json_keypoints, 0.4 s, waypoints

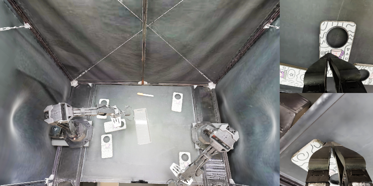R -251 -253 13, 1 0 -100, 65 76 1, 0. L 95 185 71, 1 -3 -100, -95 -32 0, 0. Camera -228 10 1255, 42 1 -91, 2 -100 0
{"right": {"points": [-252.4, -252.4, 132.9, -257.2, -260.5, 12.8, -244.2, -245.3, 12.9]}, "left": {"points": [93.0, 189.3, 191.1, 85.1, 182.0, 71.1, 104.0, 188.5, 71.2]}}

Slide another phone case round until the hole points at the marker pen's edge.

{"right": {"points": [-250.4, -255.5, 162.2, -255.2, -263.6, 42.1, -242.3, -248.3, 42.2]}, "left": {"points": [76.6, 161.8, 188.3, 67.1, 158.7, 68.3, 86.5, 163.6, 68.3]}}
